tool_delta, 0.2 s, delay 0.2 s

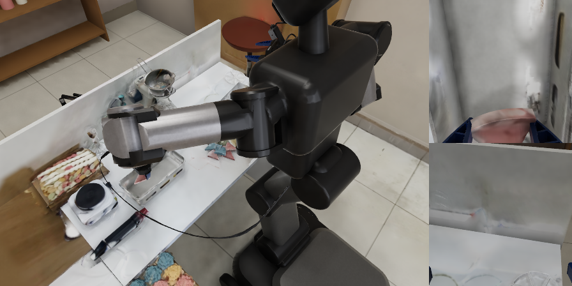R 176 756 1154, -82 30 48, 50 -3 87, 102. L -269 919 597, 1 100 0, 75 0 -66, 40. Camera 1011, 0 77 63, 100 0 0

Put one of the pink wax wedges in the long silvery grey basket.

L499501528499499501496
